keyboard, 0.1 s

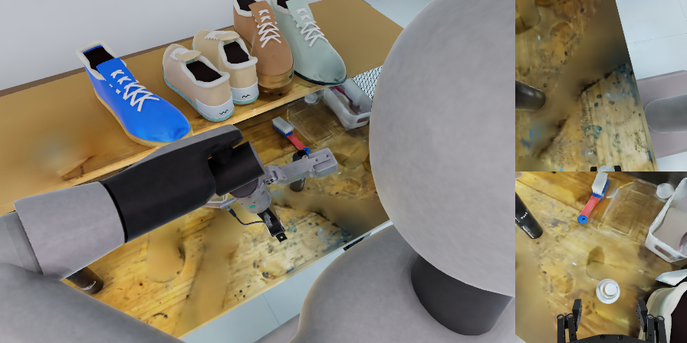R 349 596 535, -58 73 36, 53 0 85, 68. L 44 642 328, 33 94 11, 33 0 -95, 21. Camera 724, 0 81 59, 100 0 0

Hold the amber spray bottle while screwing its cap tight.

R> a3 f10 w3 L> x21
